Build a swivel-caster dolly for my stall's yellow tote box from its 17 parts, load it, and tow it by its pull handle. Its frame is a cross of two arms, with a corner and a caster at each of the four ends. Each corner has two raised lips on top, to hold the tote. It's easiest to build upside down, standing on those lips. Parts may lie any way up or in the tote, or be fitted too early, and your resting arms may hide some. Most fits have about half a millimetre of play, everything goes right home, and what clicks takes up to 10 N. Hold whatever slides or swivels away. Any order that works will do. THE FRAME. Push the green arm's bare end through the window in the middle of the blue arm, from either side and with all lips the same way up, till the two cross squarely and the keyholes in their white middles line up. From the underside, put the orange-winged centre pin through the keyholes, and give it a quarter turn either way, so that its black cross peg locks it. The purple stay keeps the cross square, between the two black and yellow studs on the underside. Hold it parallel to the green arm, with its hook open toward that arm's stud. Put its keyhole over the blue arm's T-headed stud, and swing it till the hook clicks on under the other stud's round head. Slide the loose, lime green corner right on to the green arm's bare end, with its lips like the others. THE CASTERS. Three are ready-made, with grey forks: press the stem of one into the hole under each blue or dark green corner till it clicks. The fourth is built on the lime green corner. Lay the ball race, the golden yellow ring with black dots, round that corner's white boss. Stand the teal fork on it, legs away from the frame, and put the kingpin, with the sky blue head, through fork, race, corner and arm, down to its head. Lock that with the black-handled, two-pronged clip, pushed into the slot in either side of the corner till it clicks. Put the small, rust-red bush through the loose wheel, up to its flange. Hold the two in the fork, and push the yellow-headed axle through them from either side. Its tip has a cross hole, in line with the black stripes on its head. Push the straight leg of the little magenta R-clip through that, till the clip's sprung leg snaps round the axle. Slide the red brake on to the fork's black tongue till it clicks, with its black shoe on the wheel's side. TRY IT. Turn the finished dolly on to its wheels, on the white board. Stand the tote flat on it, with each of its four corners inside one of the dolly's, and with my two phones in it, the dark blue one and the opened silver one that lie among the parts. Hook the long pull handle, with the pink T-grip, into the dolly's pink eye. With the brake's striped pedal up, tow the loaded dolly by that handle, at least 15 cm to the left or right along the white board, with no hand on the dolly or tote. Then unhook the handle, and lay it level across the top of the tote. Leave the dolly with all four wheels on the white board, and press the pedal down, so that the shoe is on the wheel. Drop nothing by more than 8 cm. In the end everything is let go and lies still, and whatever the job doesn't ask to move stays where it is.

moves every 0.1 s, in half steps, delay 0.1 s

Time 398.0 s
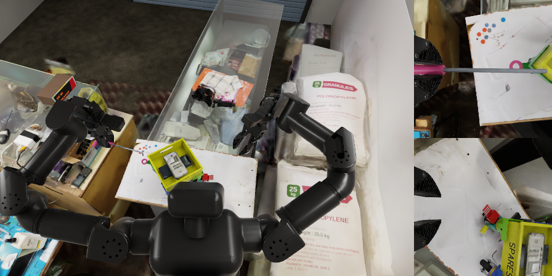C557 R538738386455583467440498580029e609669335 L403726389505600500466501406014e369684312

R473514474502518500487 L558464495502518502490
R471516474502520500488 L562470494502520502490
R472516472500520500491 L563472492502520502490
R470514472500520502491 L562476494502520502490e515464515
R470516472500522502494 L566480494504520502490e517460515
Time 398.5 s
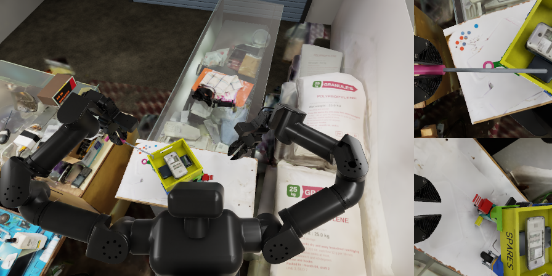C557 R530742381449583478456496590015e614668328 L420718387504600500450503413014e373678317

R472516470500522502500e521516477 L561482492502520504490
R470516470500520504495e519520479 L563488490502520502490
R464514472500520506500 L569492492502522502490
R468514472500520504500 L567492492502522502490
R470514472500520506500 L567498492502522502490e529462522
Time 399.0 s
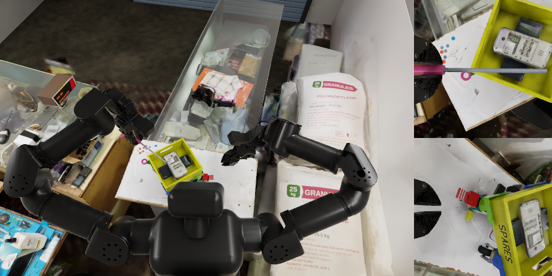C557 R523747375443581490477495597006e617671323 L437715385502600502435503424014e378669323

R470514472500520506500 L569504492500522504490e533458522
R472516472498520506500 L563504492500520506490
R472514472498518506500 L563512492500520502490
R473514474498516506500 L565520492502520502490
R475512476500514506500 L559522491500518502490
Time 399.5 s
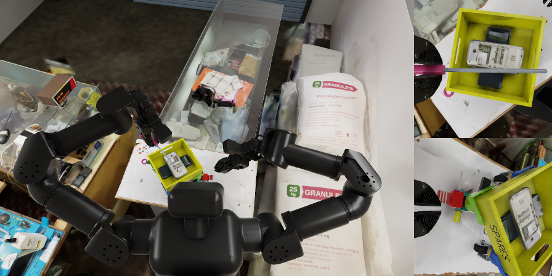C557 R515750370437578501496495600006e619673321 L454717383500600503421502438014e386662329

R485508485500510504500 L536514494500512502490
R489506485498506504500 L522520497500508502490e516484505
R489506489498506504500 L520528497500508500490e514484503
R489508489498506502500 L514528495
R491506489498506502500 L510522497500504502490
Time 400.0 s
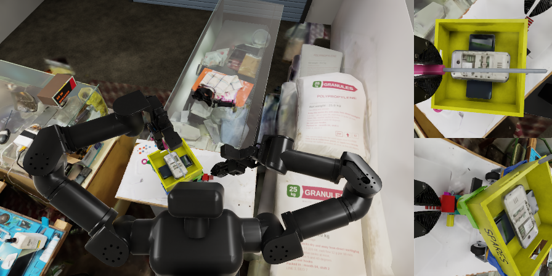C557 R511752367435576506504496600006e620675320 L462722383500600503417502445014e391659333

R493504490e504514500 L510518499
R494504492500502502500e504516500 L508518498
R494502494500504502500 L506518498498502502490
R494504494 L506516500
R494504494500502502500 L506516500500504500490
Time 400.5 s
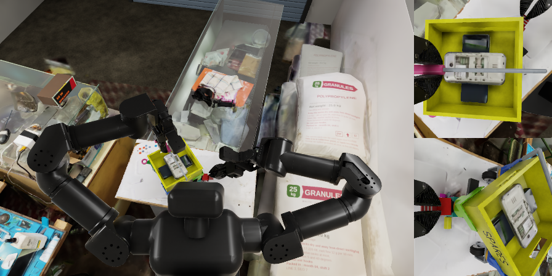C557 R510753366434575508507496600006e621676320 L464725382499600502415500447014e392659334

R494504494 L504512502
R498502494 L502508500e504492498
R500502496 L500506500e504490496
R500502496
R500502496
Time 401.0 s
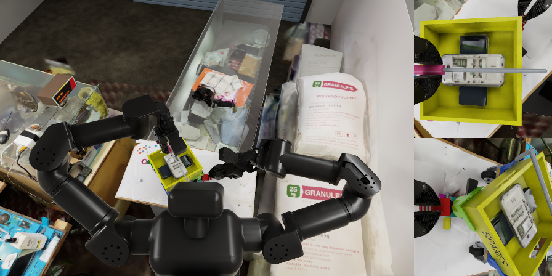C557 R510753366434574508508496600006e621676320 L465727382499600503414501448014e393658335

hold
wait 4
L498510500
L498518500
L498520500
L498512502
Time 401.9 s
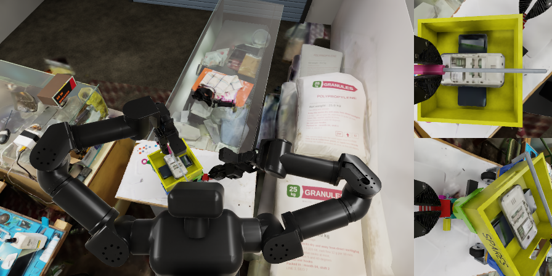C557 R509753365433574508508496600006e621677320 L465729382500600503414501449014e393658335

L498512502
L498514502
L496516500
L496516502
L498512502
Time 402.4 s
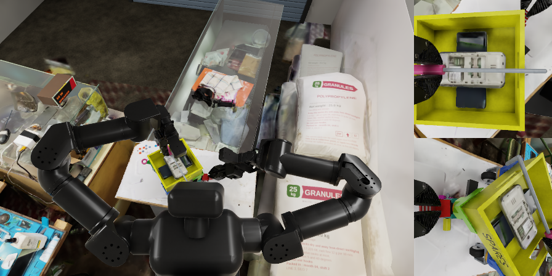C557 R510753365433574508508496600006e621677320 L465732382499600503414501449014e393659335

L498506500
hold
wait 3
L498506502
L500508502
L500510500
